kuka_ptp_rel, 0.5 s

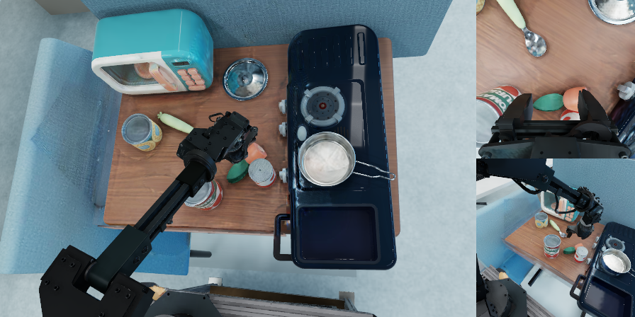R joints -17 17 14 20 54 118, 345 -65 88, 14 21 -97, 56 -82 -10, 51. Camera 162 -243 747, 23 23 -94, 11 -97 -21

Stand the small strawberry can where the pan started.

PTP_REL {A1 -3.07, A2 -1.96, A3 1.21, A4 -14.56, A5 3.38, A6 23.88}
GRIP(51.8)
